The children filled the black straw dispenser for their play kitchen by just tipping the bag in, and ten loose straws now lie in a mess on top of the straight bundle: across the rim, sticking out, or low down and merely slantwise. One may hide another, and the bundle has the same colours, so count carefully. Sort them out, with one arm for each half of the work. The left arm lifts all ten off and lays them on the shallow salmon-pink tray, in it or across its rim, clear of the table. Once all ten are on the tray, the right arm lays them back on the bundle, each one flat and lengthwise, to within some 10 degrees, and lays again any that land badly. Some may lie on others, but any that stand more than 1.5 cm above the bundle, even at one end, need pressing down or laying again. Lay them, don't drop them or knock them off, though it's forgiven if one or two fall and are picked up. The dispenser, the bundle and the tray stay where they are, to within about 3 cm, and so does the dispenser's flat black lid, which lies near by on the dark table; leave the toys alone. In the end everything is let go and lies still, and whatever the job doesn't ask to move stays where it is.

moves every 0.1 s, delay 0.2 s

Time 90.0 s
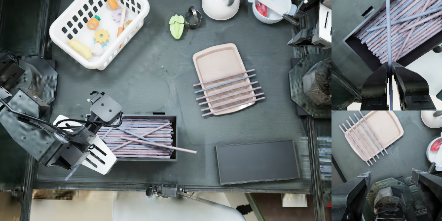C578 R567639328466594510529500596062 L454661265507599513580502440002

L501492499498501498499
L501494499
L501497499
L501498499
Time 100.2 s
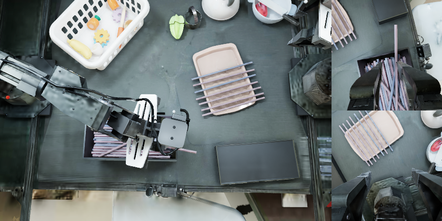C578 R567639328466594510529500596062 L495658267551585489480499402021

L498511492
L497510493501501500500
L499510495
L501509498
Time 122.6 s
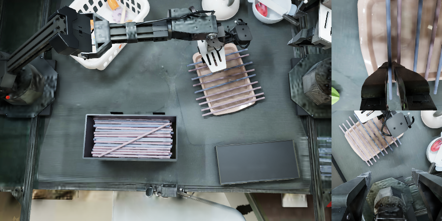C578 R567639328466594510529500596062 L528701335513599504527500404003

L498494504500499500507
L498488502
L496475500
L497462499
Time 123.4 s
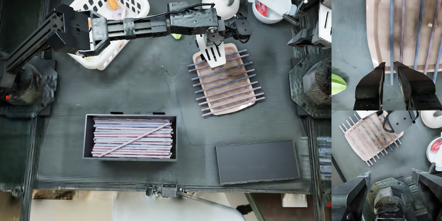C578 R567639328466594510529500596062 L526696336511599504528501404012

L502484500501500497500
L502485500
L501490499
L500496499
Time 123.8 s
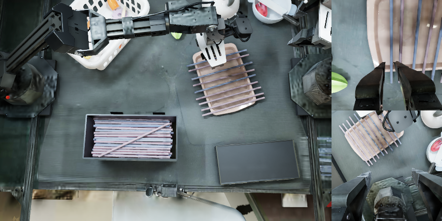C578 R567639328466594510529500596062 L526693336513599504528500404012

L500498499
hold
hold
hold
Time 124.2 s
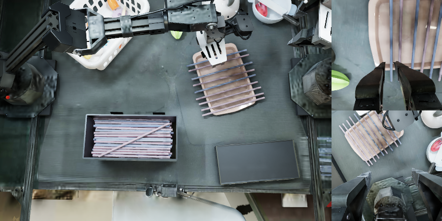C578 R567639328466594510529500596062 L526692336514599505528501404012

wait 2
L494489493
L488476486500498500500
L480465475
L474462465500498500500
L469463459499498500505
L466467457500498500505
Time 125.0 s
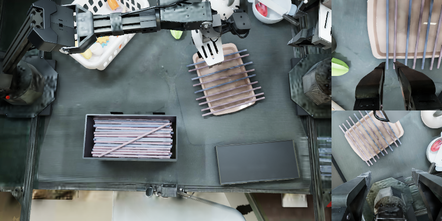C578 R567639328466594510529500596062 L521681330514599505531500405012

L468476461500498500500
L472483465
L474488469500498501500
L483495480
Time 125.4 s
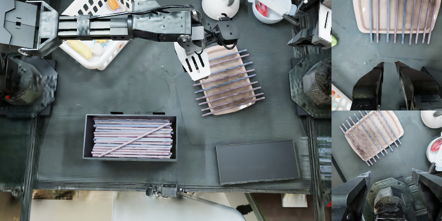C578 R567639328466594510529500596062 L510669316516599505534499406017

L482498479
L478499476500498502500
L475495470
L483499476
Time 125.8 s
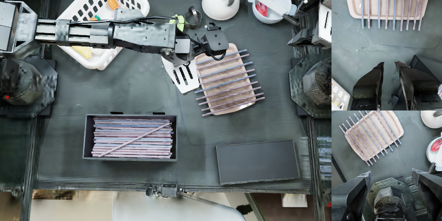C578 R567639328466594510529500596062 L503665308516599505536499407017

L482501476501500502500
L478502476501498502500
L474500470
L482502476
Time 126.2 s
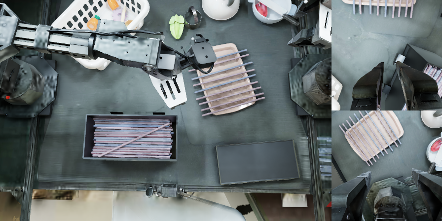C578 R567639328466594510529500596062 L496662300516599505538499407017

L482504476501500502500
L479506476501498502500
L474505470501498502500
L482506476
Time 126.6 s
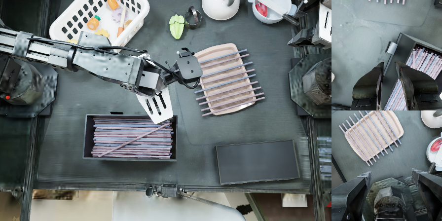C578 R567639328466594510529500596062 L489660291516599505539498408017

L482507476
L479509475501498502500
L477509471501498502500
L482509476
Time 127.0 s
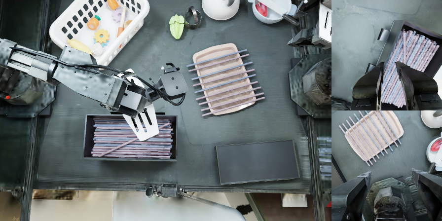C578 R567639328466594510529500596062 L481659282517598505541498409017

L485512481502500502500
L487513485502499502500
L488512485502499502500
L489512485502500503500
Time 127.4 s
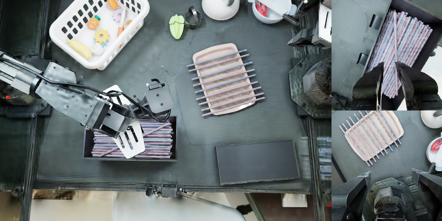C578 R567639328466594510529500596062 L475659274517598505542497409017

L492512489502500503500
L494512492502500502500
L494512493502499502500
L494512494502499502500
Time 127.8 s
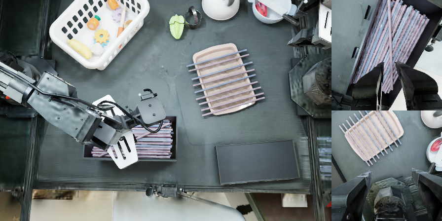C578 R567639328466594510529500596062 L472660269517598505542498409017

L494511493502500502500
L494511493502500503500
L496511495502500503500
L498510497502500503500
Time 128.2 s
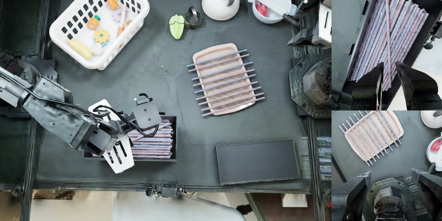C578 R567639328466594510529500596062 L470661267517598505543497410017

L499510499502500503500
L500510499502500502500
L500510499
L499510500502500503500
L499510500502500502500
L500509499
L500506500
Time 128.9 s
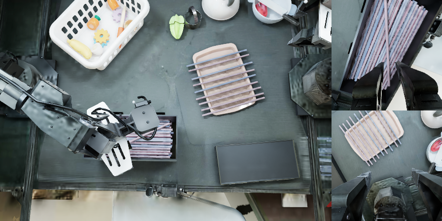C578 R567639328466594510529500596062 L470662267516598506543498410017

L500503500
L501502500
hold
hold
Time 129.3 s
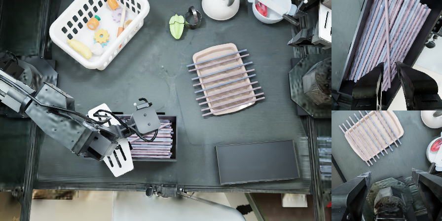C578 R567639328466594510529500596062 L470663267515599507542500409017

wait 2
L500514500
L500530500499499501500
L500529501
L500522501
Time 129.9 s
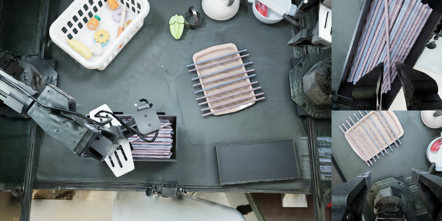C578 R567639328466594510529500596062 L470668266515599507543500410017

L500518501
L500510501
L500504501
hold
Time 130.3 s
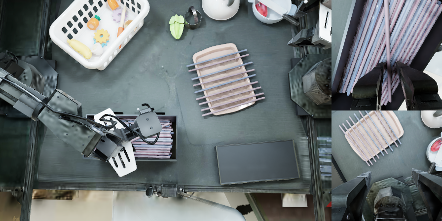C578 R567639328466594510529500596062 L470674266515599506542499409017

L500500502
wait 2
L500500501500500500484
L500500502500500500484
L500494500500500500494
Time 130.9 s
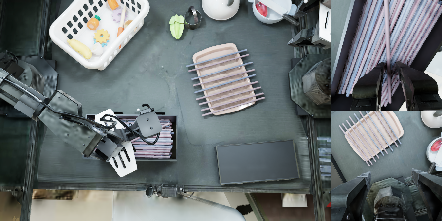C578 R567639328466594510529500596062 L470674266515599507543500410007

L500488500
L500472500
L502457499
L503464499
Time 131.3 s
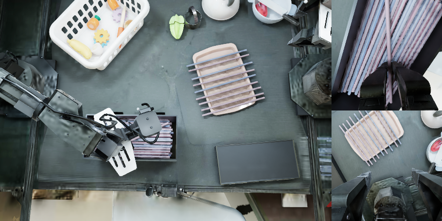C578 R567639328466594510529500596062 L469672267513599508543501410005

L503476499499501497496
L503486499
L503487499499501497496
L503488499498501497496
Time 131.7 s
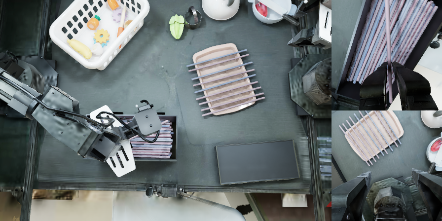C578 R567639328466594510529500596062 L469666267512599508543502410005

L503488499498501497496
L502490499
L501495500
L501498500
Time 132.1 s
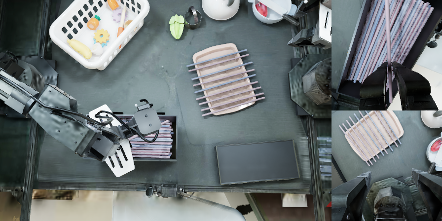C578 R567639328466594510529500596062 L469664266514599507543500410005

hold
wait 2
L507492510
L514485520500501500496
L521488530501501500496
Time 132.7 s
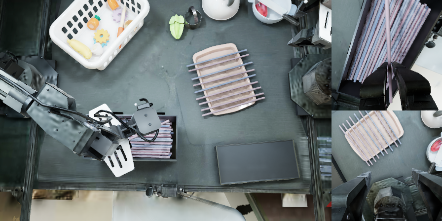C578 R567639328466594510529500596062 L470662267515599506542499409005

L524494533
L524499534500501500496
L516504521
L516508520
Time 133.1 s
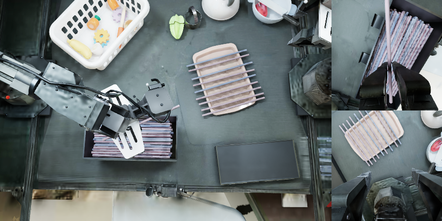C578 R567639328466594510529500596062 L478657278517598506540499408005

L520511523501502502496
L525512530
L519511523
L518512522500500501496
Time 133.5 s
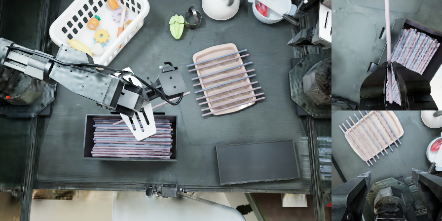C578 R567639328466594510529500596062 L484658287516598506538499408005

L521513524
L524515530500502501496
L518513523
L519514522
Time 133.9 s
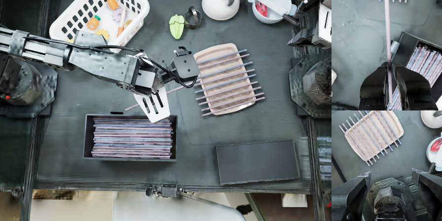C578 R567639328466594510529500596062 L491661297517598506537499407005

L521516523
L524517528500501501496
L517514522
L518515521500501501496
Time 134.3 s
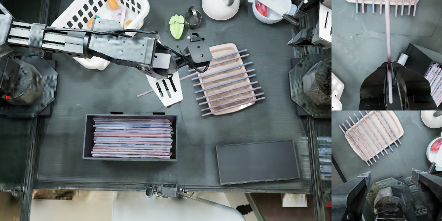C578 R567639328466594510529500596062 L498664306517598506536500407005

L520518522
L524520528500502501496
L518516522
L517517521
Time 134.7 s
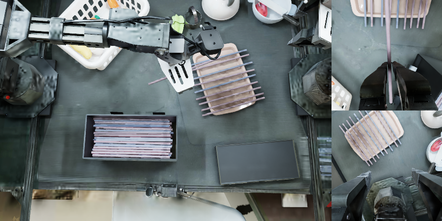C578 R567639328466594510529500596062 L505668314516598506534500406005

L520519521
L523523526500502500496
L516518521
L517519519
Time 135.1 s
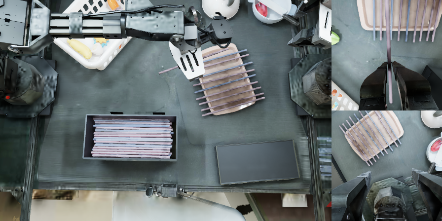C578 R567639328466594510529500596062 L511673323517598506533500406005

L520522519
L522527523499501501496
L516520518
L514523517499501501496
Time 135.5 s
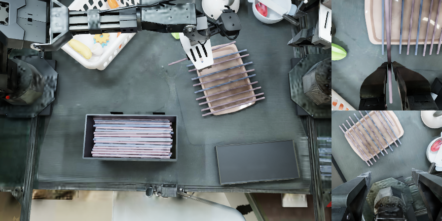C578 R567639328466594510529500596062 L518680331517598506532500405005

L516527516
L519533519500502500496
L513523514
L511525511
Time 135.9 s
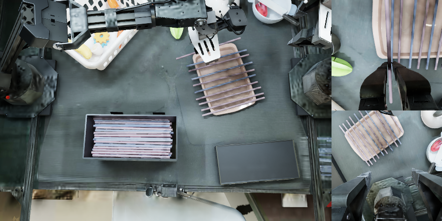C578 R567639328466594510529500596062 L523688338516599506530500405005

L513530509500502500496
L510527507
L507522504
L506521502
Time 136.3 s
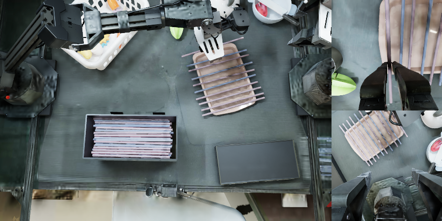C578 R567639328466594510529500596062 L527696342516599506528501404005

L505516500
L503509499
L501504499
L501503499
